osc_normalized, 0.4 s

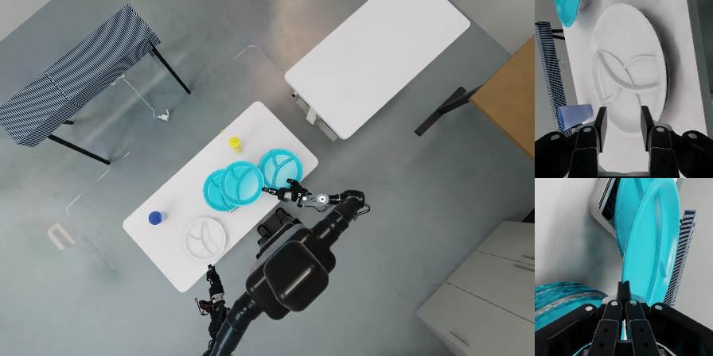R 313 -149 144, 71 44 -55, 46 30 83, 2. L 188 370 123, 78 -24 -58, -55 17 -81, 35. Camera 261 -131 1461, 7 -6 -100, -68 -74 0

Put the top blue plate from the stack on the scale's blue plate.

[0.272, 0.451, -0.301, -0.018, 0.032, 0.141, 1.00, 0.000, 0.000, 0.000, 0.000, 0.000, 0.000, 0.18]
